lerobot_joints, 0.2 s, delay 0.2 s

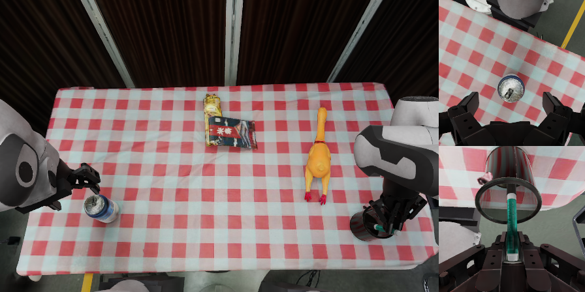R joints 18 -1 -39 -148 -21 108 -60, 234 -419 141, -65 -11 -75, 16 -99 1, 14. L joints 12 -37 12 -164 6 115 125, 248 351 213, -18 -10 -98, -46 89 0, 85. Camera 108 -2 899, 39 3 -92, 5 -100 -1
{"right_j1.pos": 18.3, "right_j2.pos": -1.3, "right_j3.pos": -38.9, "right_j4.pos": -147.7, "right_j5.pos": -21.5, "right_j6.pos": 107.7, "right_j7.pos": -60.3, "right_grip.pos": 17, "left_j1.pos": 12.2, "left_j2.pos": -36.9, "left_j3.pos": 11.6, "left_j4.pos": -163.7, "left_j5.pos": 5.9, "left_j6.pos": 115.3, "left_j7.pos": 125.0, "left_grip.pos": 100}

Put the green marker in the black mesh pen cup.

{"right_j1.pos": 18.7, "right_j2.pos": -1.4, "right_j3.pos": -38.9, "right_j4.pos": -147.8, "right_j5.pos": -20.1, "right_j6.pos": 108.8, "right_j7.pos": -60.5, "right_grip.pos": 0, "left_j1.pos": 12.2, "left_j2.pos": -36.9, "left_j3.pos": 11.6, "left_j4.pos": -163.7, "left_j5.pos": 5.9, "left_j6.pos": 115.3, "left_j7.pos": 125.0, "left_grip.pos": 100}
